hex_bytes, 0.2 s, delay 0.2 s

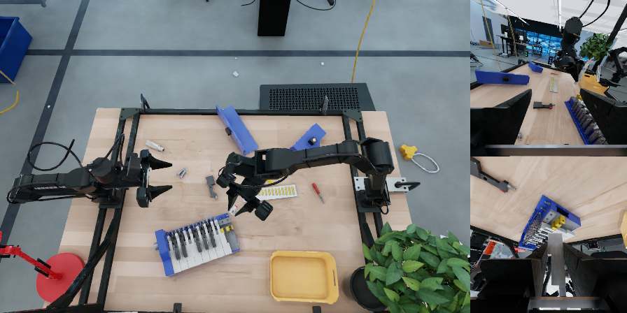R -19 882 219, -47 74 -48, 77 8 -64, 23. L -224 840 321, 99 13 11, 14 -22 -97, 80. Camera 1013, -1 91 42, 100 2 0

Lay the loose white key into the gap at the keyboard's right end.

7AB89A7C474277E958DA2800800800800800800000
